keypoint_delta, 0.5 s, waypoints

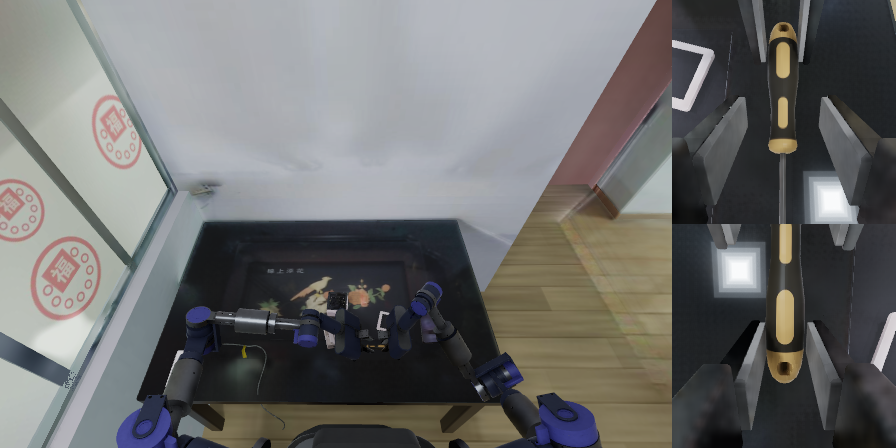R 152 1210 486, -26 96 0, 0 0 100, 21. L 95 1199 486, 66 75 -1, -1 -1 -100, 39. Camera 1316, -2 74 67, 100 3 0

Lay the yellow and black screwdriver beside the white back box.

R500500500500500521500500479 L503507500501500505501500496
